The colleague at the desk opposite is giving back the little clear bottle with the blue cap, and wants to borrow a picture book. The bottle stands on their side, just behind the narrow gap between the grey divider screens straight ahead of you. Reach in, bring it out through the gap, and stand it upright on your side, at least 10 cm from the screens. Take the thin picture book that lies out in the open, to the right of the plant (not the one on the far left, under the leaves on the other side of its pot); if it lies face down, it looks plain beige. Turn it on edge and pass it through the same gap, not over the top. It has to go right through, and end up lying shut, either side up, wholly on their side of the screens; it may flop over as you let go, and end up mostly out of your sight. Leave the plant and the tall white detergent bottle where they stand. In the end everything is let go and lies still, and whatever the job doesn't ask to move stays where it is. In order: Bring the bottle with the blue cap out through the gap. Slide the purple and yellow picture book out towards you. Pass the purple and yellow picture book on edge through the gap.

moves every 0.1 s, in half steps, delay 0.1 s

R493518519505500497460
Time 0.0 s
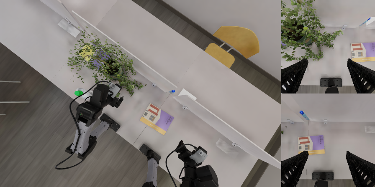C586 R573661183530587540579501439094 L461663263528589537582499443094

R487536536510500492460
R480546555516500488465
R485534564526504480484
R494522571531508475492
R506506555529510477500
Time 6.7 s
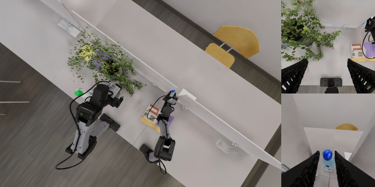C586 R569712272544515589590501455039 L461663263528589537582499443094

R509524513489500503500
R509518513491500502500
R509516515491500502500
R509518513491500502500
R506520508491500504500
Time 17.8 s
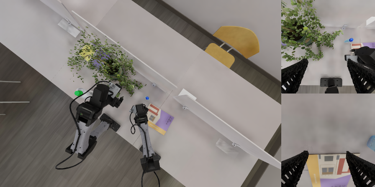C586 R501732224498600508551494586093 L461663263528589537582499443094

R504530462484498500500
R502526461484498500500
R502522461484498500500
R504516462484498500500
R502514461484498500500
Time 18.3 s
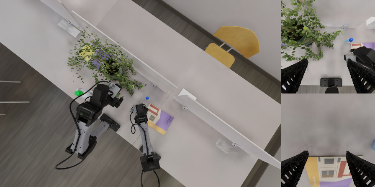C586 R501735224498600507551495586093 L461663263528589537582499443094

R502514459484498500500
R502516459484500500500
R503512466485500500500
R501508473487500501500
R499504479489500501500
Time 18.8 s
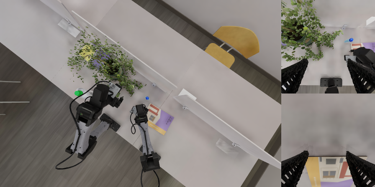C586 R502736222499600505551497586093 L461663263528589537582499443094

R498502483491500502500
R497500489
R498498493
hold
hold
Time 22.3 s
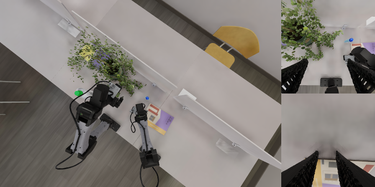C586 R501739220499600498550503586044 L461663263528589537582499443094

R563514463496496491500
R580512448494496492500
R586512438492496492500
R590508432492492492500
R589504428492488490500
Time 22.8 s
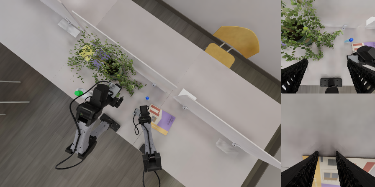C586 R508739217497600499548503588044 L461663263528589537582499443094

R606502420492486490500
R617502408492486490500
R602504425492486490500
R583504437496482491500
R580506438496482491500
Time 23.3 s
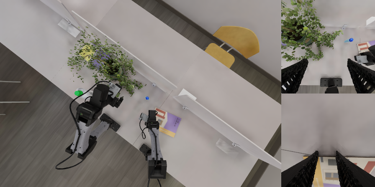C586 R522739207496600497542504591044 L461663263528589537582499443094

R584510441496484491500
R585510444496486491500
R585514442496486491500
R588512440497486489500
R588510438495484488500
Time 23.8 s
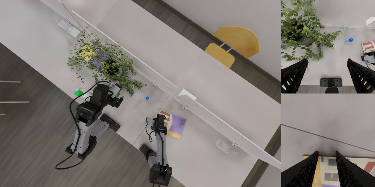C586 R534739200495600499535503594044 L461663263528589537582499443094

R586510440493486488500
R577512443493486488500
R566514447493488488500
R549514455491492487500
R546514458491496485500
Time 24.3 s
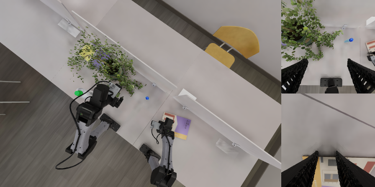C586 R545739195493600501528501596044 L461663263528589537582499443094

R546512458491500485500
R548512457491504487500
R548508459491506485500
R544510460491506485500
R541508461491506487500
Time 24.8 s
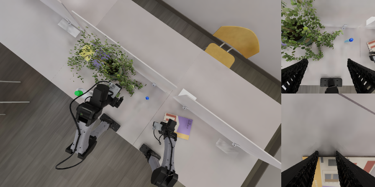C586 R549739193494600501527500596044 L461663263528589537582499443094

R541510461491506487500
R538508464491506487500
R529508468491504487500
R524510471490504489500
R522510471492504490500
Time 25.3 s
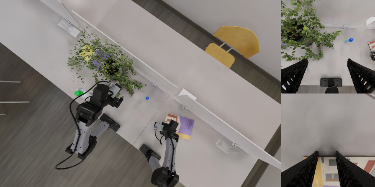C586 R552739192495600501528500596044 L461663263528589537582499443094

R522512471492504490500
R500500500500500500500
R500500500
hold
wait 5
R501478498500500500540
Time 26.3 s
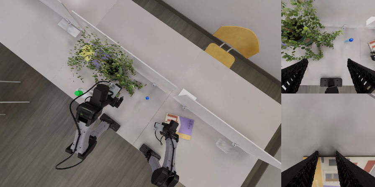C586 R552739192495600501527500596044 L461663263528589537582499443094

R500458500500500500540
R500500500500500500530
R500500500500500500510
R497504495500500500505
R497502495
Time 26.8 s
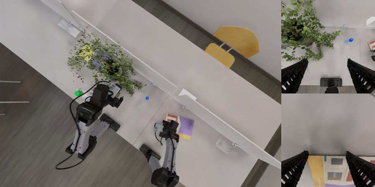C586 R552738190494600498527503596093 L461663263528589537582499443094

R497502495
R497482495
R497460495
R501424498499504502500
R506390508502510501500
R520400520506526500500
R524428519506540502500
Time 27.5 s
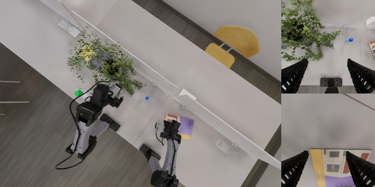C586 R553730192495600498529503596093 L461663263528589537582499443094

R525464515502550507500
R526480521504554507500
R527490530506556510500
R528494536508556510500
R530492543510558509500
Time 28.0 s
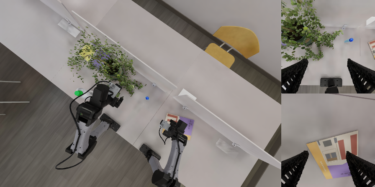C586 R560724196495600501555501584093 L461663263528589537582499443094

R531490547513558507500
R533490550515558506500
R536490553517558506500
R539490558517560505500
R542488561519560505500
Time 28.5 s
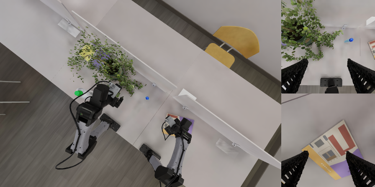C586 R567725201495600505579502561093 L461663263528589537582499443094

R542488562520560503500
R544488561520560503500
R544490561520560503500
R545490563520558503500
R547488564520558503500
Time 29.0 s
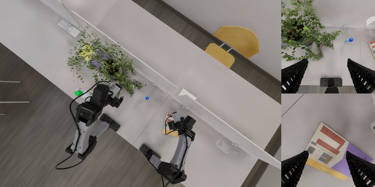C586 R574725208497599510595500530093 L461663263528589537582499443094

R547488564520560501500
R548488562520560501500
R550488561520560501500
R549506558518554501500
R544522553519548499500
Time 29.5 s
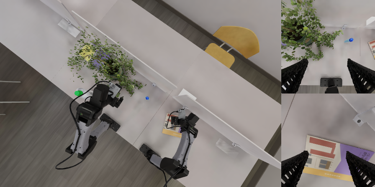C586 R581726215500599514600500496093 L461663263528589537582499443094

R536526544517538498500
R528526536515526498500
R522524528513516497500
R517524523511510497500
R512526516509506498500
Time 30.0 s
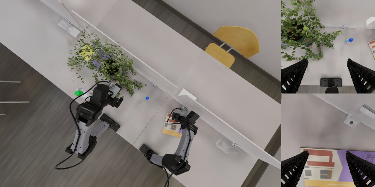C586 R584731219503598518598501479093 L461663263528589537582499443094

R511526513509504498500
R509524513509504498500
R509524513509504498500
R509524515509504498500
R511520515507504498500
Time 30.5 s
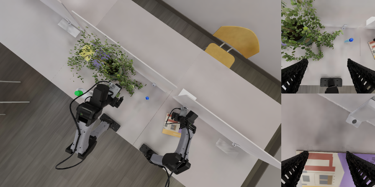C586 R585735220503598518598501478093 L461663263528589537582499443094

R509514515507504498500
R509508513507502498500
R509504513507502498500
R507504512507502498500
R507504512507502498500
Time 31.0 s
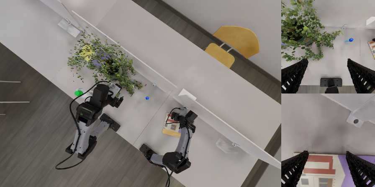C586 R585737220504598518597501478093 L461663263528589537582499443094

R506504510506502500500
R502504507
R501502504
hold
hold
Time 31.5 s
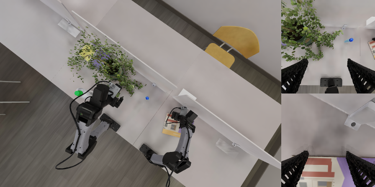C586 R586737221505598521597500477093 L461663263528589537582499443094

hold
hold
hold
hold
hold
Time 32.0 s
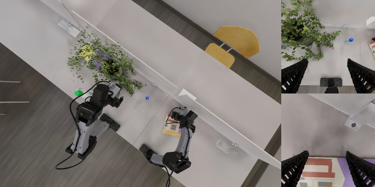C586 R586737222504598521597501477093 L461663263528589537582499443094

R500504500
R500508500
R500514500
R499516502502500501500
R501512502
R503510505
R500500500500500500500
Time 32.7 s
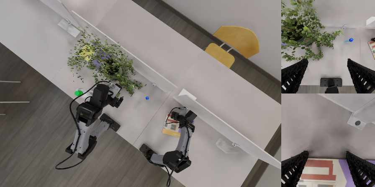C586 R585739221503598521597502477093 L461663263528589537582499443094

hold
R500498500
R498496499
R498494499
R498492499
R498492499
R497490497
R497488497
R497486497
R497486497
R490494475493498502500
R483504452484494504500
R478508426478492507500
R473512398469490508500
R470510378464490509500
R469508366460486510500
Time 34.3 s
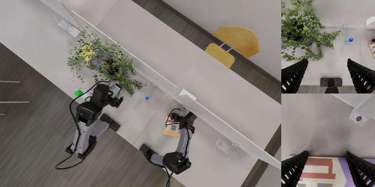C586 R585739218503598520598501479093 L461663263528589537582499443094

R470506360454484511500
R471506358452482510500
R476500362454482509500
R478498362457482507500
R484500364461482506500
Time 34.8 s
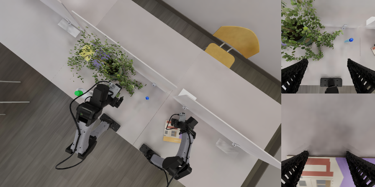C586 R585739204501599511599501486093 L461663263528589537582499443094

R484498370467484506500
R486496370474484506500
R490498373476486506500
R493502376478488505500
R495496383481490503500
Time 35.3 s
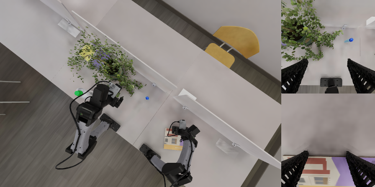C586 R586739187500600505600500491093 L461663263528589537582499443094

R497492385481492503500
R500494388483494504500
R501496393483496504500
R501496395485498502500
R500496397485500502500
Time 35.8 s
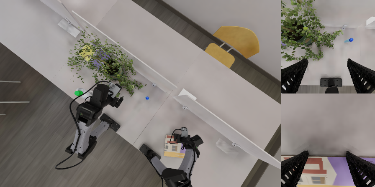C586 R590739171500600504599501490093 L461663263528589537582499443094

R502498395485502502500
R504500398485504502500
R503502400485506502500
R502496397485508502500
R504496383485510502500
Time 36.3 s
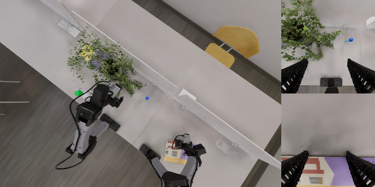C586 R594739157500600505599500483093 L461663263528589537582499443094

R501492386484512504500
R497494402486508505500
R495498408486508505500
R495498410488508507500
R492498411488510507500
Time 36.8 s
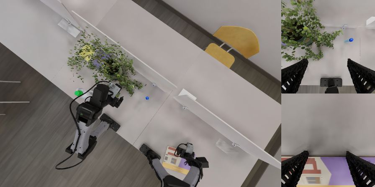C586 R597739139502600503595499469093 L461663263528589537582499443094

R495496410488510507500
R495498408488510507500
R496498406488512507500
R492500411488510507500
R490500419488508507500
